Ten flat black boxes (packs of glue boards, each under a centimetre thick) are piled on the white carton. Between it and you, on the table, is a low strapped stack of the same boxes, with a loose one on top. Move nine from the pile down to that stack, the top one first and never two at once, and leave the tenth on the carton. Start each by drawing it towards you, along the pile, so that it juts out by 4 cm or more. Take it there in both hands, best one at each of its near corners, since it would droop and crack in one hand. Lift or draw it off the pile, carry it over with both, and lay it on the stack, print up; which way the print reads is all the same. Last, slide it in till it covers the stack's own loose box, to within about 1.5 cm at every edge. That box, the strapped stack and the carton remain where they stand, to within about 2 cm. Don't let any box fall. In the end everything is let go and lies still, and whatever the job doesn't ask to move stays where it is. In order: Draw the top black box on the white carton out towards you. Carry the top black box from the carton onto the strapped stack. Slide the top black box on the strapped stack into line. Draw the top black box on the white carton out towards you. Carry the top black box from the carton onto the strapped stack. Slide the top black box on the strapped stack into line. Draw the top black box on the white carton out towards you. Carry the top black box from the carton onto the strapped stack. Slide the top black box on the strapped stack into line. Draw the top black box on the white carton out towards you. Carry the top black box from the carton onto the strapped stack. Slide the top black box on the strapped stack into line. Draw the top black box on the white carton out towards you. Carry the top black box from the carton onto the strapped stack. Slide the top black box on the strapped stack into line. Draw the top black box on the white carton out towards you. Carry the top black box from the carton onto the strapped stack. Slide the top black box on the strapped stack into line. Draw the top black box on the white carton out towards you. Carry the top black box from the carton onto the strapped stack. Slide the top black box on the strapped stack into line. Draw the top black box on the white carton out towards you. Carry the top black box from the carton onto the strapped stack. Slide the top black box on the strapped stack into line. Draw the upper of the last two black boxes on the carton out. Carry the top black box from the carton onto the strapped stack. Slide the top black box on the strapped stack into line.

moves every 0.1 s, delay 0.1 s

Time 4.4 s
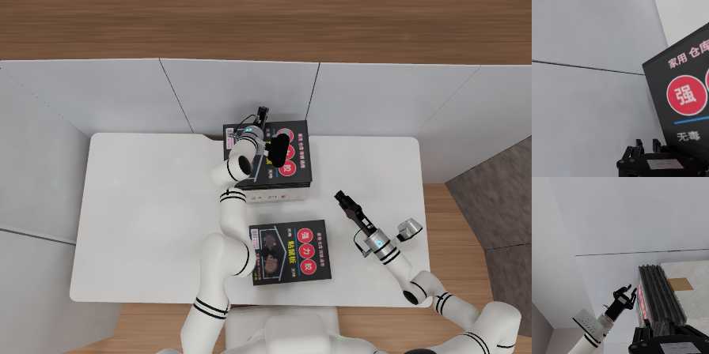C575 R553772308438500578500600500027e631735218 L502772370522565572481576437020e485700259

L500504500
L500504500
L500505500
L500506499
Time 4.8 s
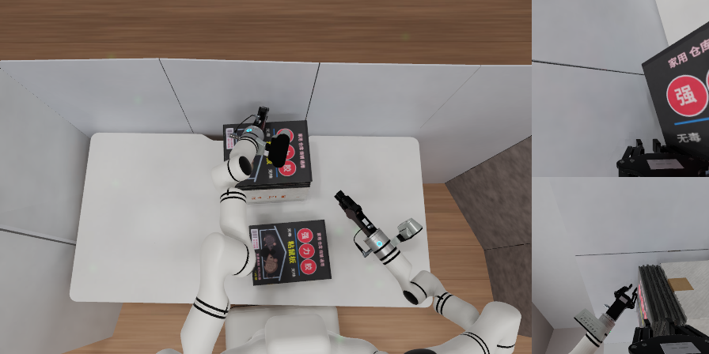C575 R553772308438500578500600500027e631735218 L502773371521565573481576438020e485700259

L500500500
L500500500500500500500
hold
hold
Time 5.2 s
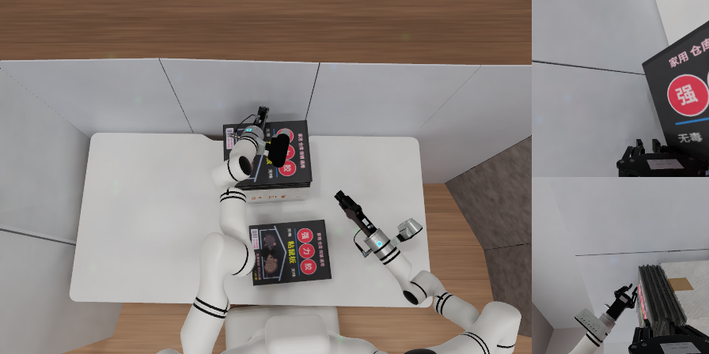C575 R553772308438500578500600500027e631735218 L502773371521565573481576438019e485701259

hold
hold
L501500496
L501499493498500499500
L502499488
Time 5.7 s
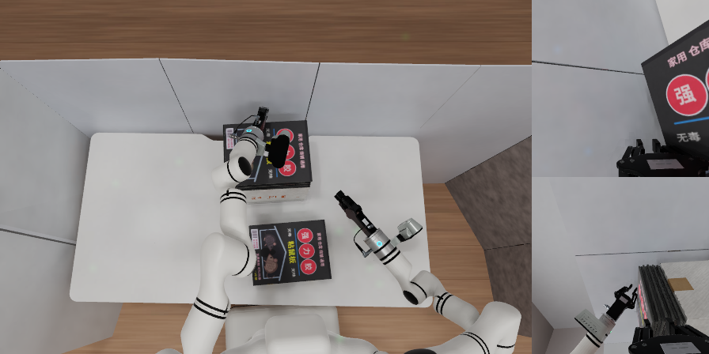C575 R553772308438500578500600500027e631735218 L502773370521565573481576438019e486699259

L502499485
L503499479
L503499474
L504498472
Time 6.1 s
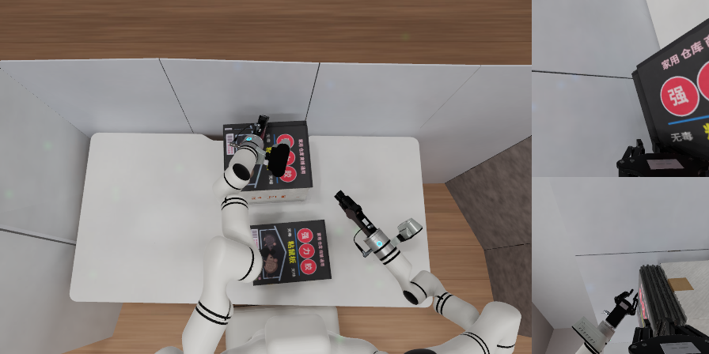C575 R553772308438500578500600500027e631735218 L502773361522566572479575438019e489691255

L504499471
L501491476
L499483481
R497501500 L490482482501500499507
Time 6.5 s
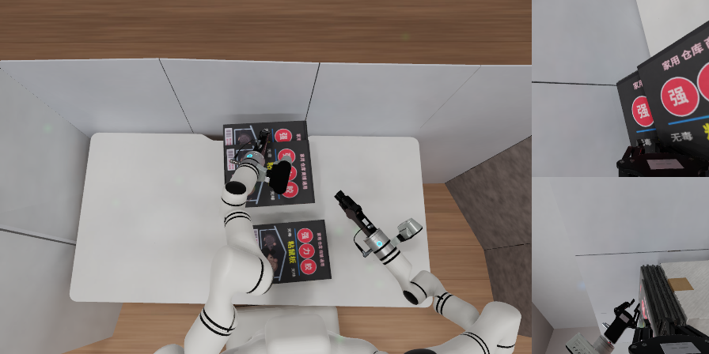C575 R553772308438500578500600500027e631735218 L503772351522566571481575436019e493684251

R495501499 L481485480502501500507
R492502499 L469489472506504496500
R491502499 L465489466511508492500
R490503499 L458493464515509488500
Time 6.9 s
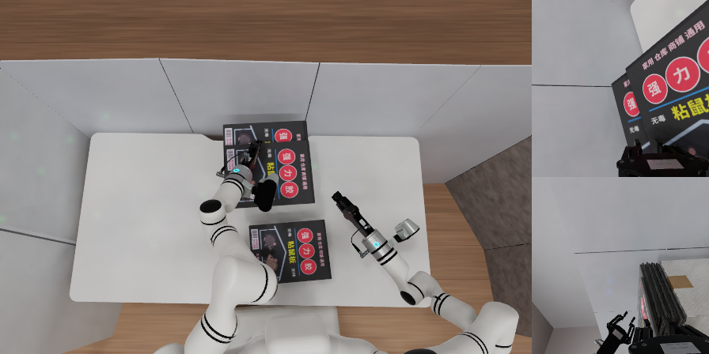C575 R550773307438500578500600500027e630737218 L493766338532559575478581445026e489683251

R490503499 L459496463517512487500
R490502499 L457502461518512486500
R490502499 L458505459518513486500
R491502499 L462512455517514487500
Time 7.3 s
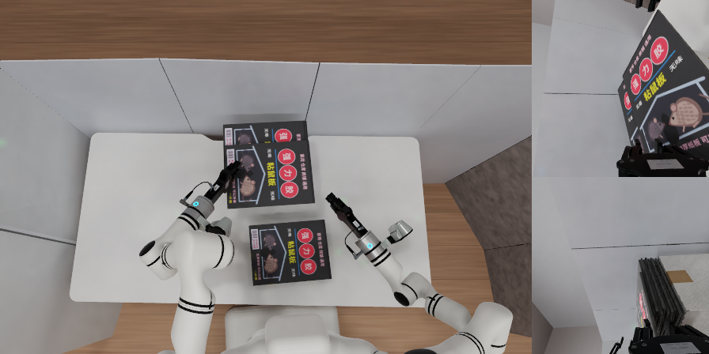C575 R546774307438500578500600500027e628740218 L479765322557529577486596475026e467702262

R491502499 L465516454517514488500
R491502499 L476523456513511490500
R491502499 L486526460510508492500e452548471
R494501500 L497520474506505495500e468527478
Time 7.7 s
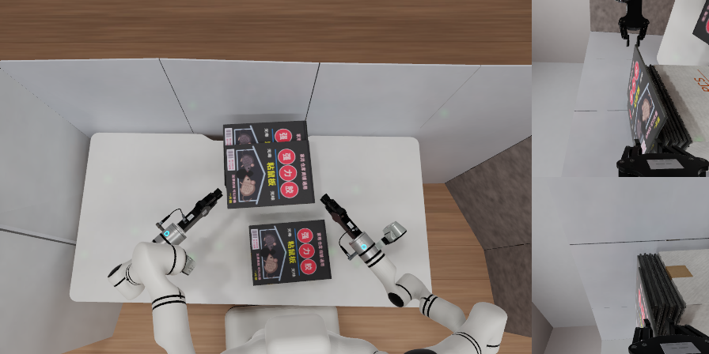C575 R542775306438500578500600500027e627742217 L470771307572505570496600496026e443726259

R497501500 L498514487502502498500
L500506495
L500503498
hold
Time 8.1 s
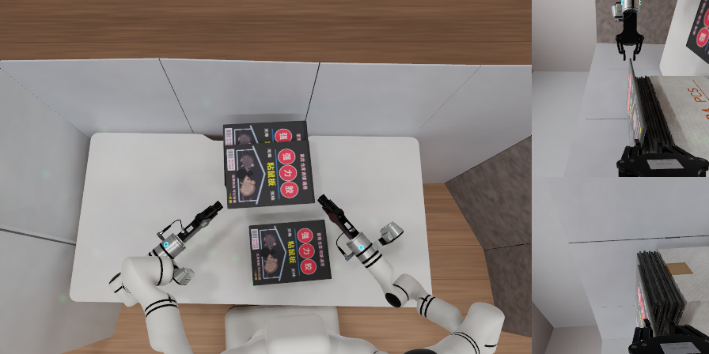C575 R541775306438500578499600500027e625744217 L470775301574500567500600500026e437733254

hold
R488500502 L512500503500499500500
R476500503 L524500505500497500500
R471498502 L527500506
R474498502 L524500506500498500500e508491507
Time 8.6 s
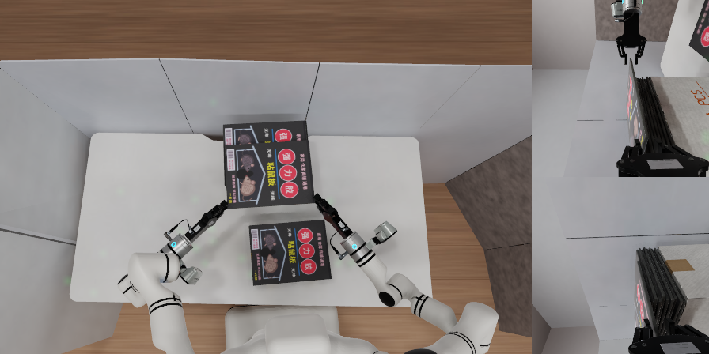C575 R536776307438500579501600500027e623747217 L475775302573500569500600500026e440732256

R484498501500499501489 L514500504501498500489e498490504
R492498500500499501489 L506498503500500499489
R497498501500500500478 L500499502500500500478
R499498500500500500484 L500499501500500500484
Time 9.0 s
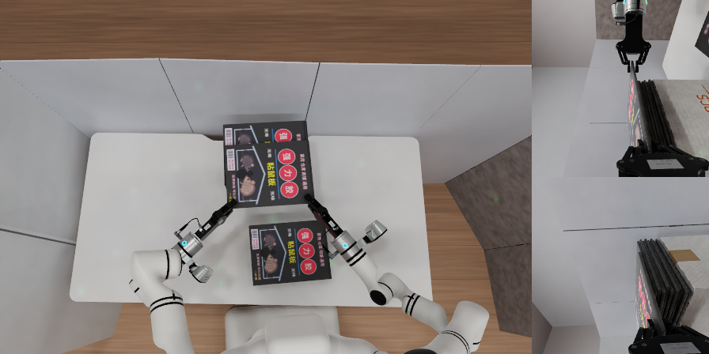C575 R530776307438500578500600500007e620750218 L481775304572500570500600500007e441729257

R499498500500500500494 L500499501500500500494e493495500
R499499500500500500494 L500500500500500500494e493495500
R499499499500500500494 L499500500500500500494
hold
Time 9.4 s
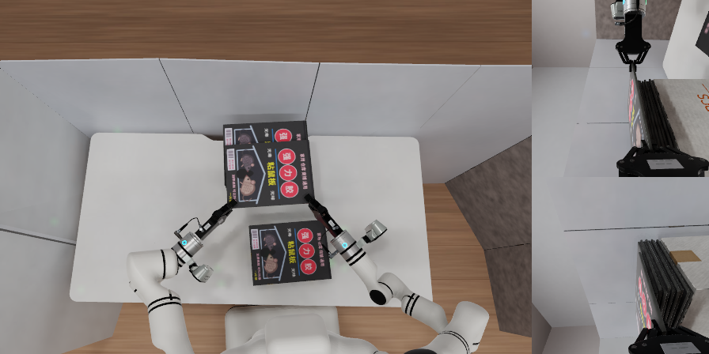C575 R530775307438500578500600500007e620750218 L481775304572500570500600500007e440728257

hold
hold
R500497494 L500497494
R500494487 L500495487
R502492470 L503492470
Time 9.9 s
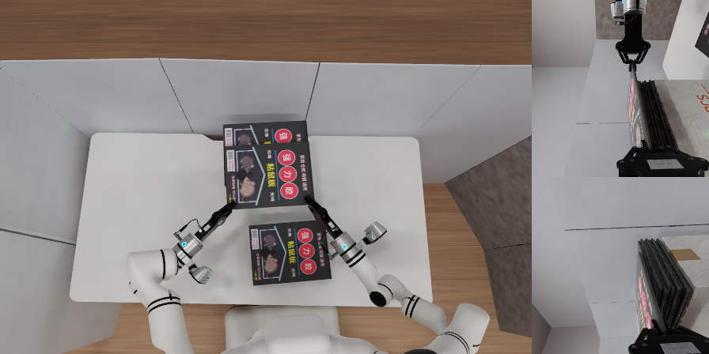C575 R530774305438500578500600500007e621750214 L480774301571500570500600500007e439729257

R505491455 L506491456e488501495
R509497443 L510497443e485511489
R511499437 L512500437
R515507435 L515508435
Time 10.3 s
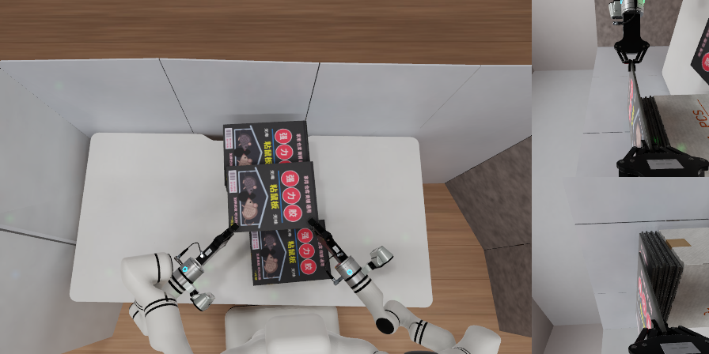C575 R533772283438500579500600500007e625747201 L484772280571500570499600502007e435734252

R517512437500499500494 L517512436e484536467
R519522441499499500494 L519522439497499499493
R521530445e496493465 L520530443496499499493
R520541455498499499494e488503468 L520542453496499499494e495536452
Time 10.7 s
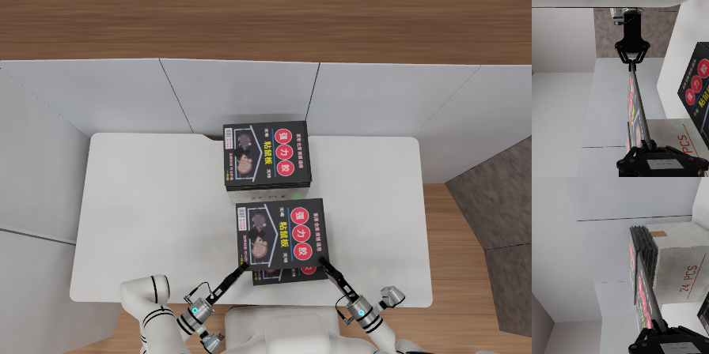C575 R540780258437500578499600499007e626744189 L491780255571501570499600500007e432748238

R518549463497500499494 L518550461496499499494e494530449
R514555475497500499494 L513555473497499500494
R510559483497500499494 L510559481497499500494
R506554492e462533500 L506554490498499500494
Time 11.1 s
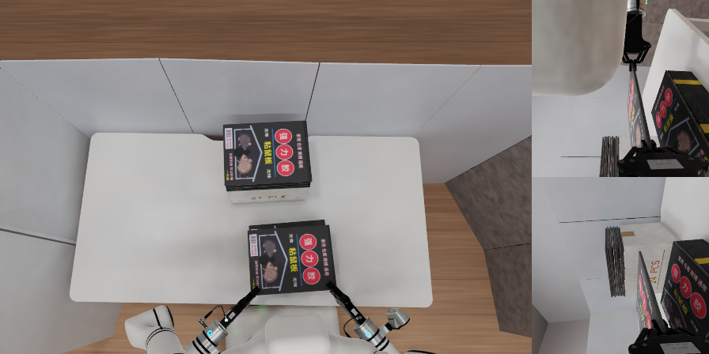C575 R547803246436505577500600494007e617751183 L498803243571504570501600494007e433760219

R502548497499500500494e454534502 L503548495e514515452
R500532500 L501532498e511509462
R499518501 L499517498
R499507501 L499506499
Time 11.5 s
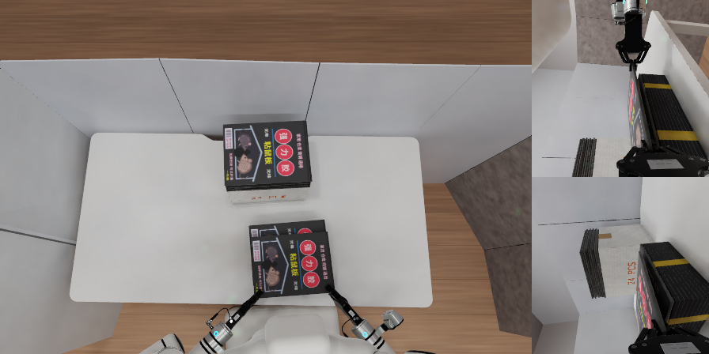C575 R547818245436506577501600492007e605760184 L498818241571505571501600493007e438765204

hold
hold
hold
hold
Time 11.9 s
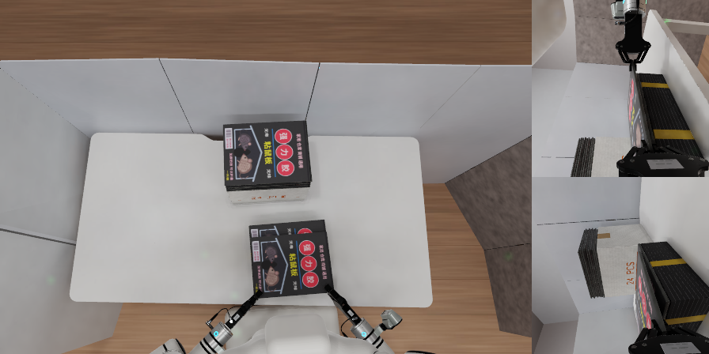C575 R547818245436506577501600493007e603762185 L498818241570505571501600493007e439766202

R501503500498501500520 L501504500497500500520
R501506500495501499520 L501507500495500500520
R501509499494500499515 L499509501494501500515
R503509499494500499500 L498510501494500500500
R499505485497500499500e498495483 L501506487497500501500
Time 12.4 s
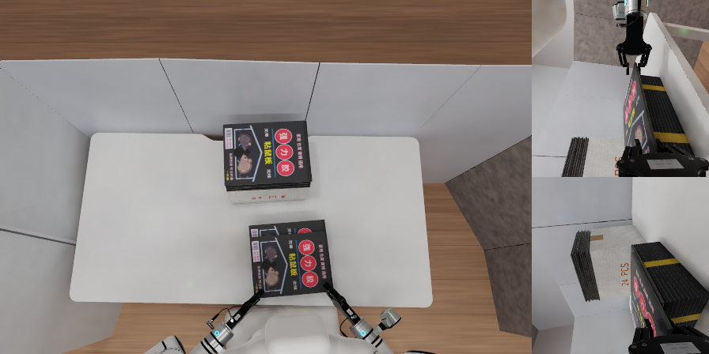C575 R547821246437511577500599486026e604760184 L499821241571509570502599486025e438766203

R497500470e490496476 L505501472
R500501473 L506499472
R502501482 L502500481
R501501490500500499475 L500501491500500500474
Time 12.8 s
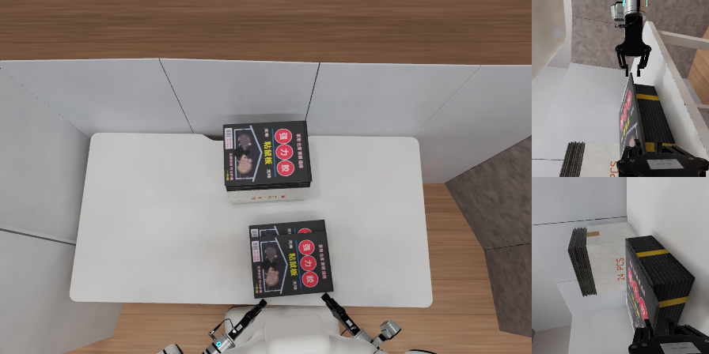C575 R547821236437512577501599485026e602759178 L500821232571510570501599485025e439766198

R500501494499499499475 L500501495500500500474
R499500506500499500487 L499501507500500500486
R500501515e502499500 L498501516
R500501526e504499502 L496501527
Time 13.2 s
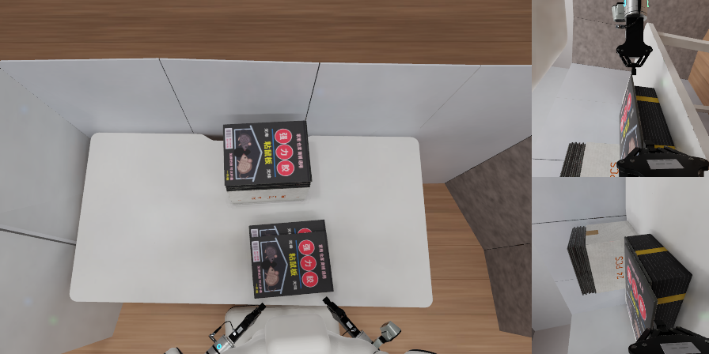C575 R546821238436512576501599484000e602759178 L500821234571510570502599485000e439766199

R500500530 L496501531e488496524
R499500523 L497501526e490496518
R500500516 L497501517
R501501507 L499501508
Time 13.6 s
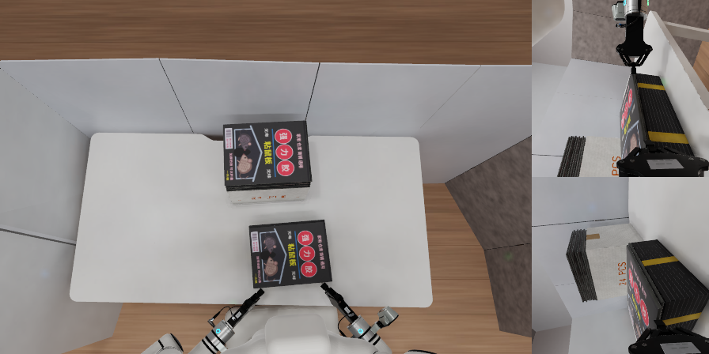C575 R545821248436512576501599485000e603760180 L500821244571510570502599485000e437765205

R502500502 L499501503
R502501500 L498502501
R502501499 L498502501
R502501499 L498502501
